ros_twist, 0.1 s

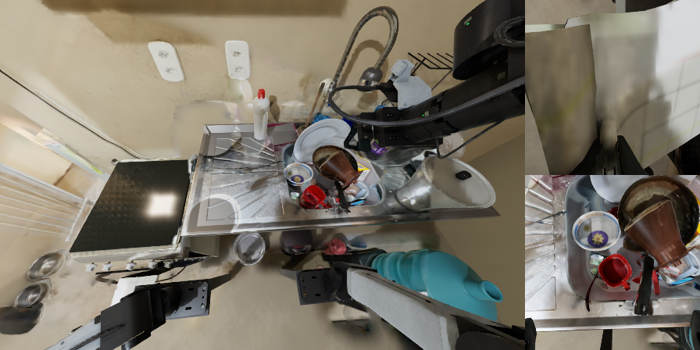R 277 -274 318, 46 1 -89, 0 -100 -1, 98. L -86 549 -268, 32 0 -95, 95 1 32, 9. Camera 62 -10 550, 52 -7 -85, -8 -100 3

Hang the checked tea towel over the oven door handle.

right_twist: {linear: {x: 0.000, y: 0.000, z: 0.000}, angular: {x: 0.00, y: 0.00, z: 0.00}}
right_gripper: {position: 0.098}
left_twist: {linear: {x: -0.027, y: 0.009, z: -0.094}, angular: {x: -0.01, y: -0.10, z: -0.01}}
left_gripper: {position: 0.000}
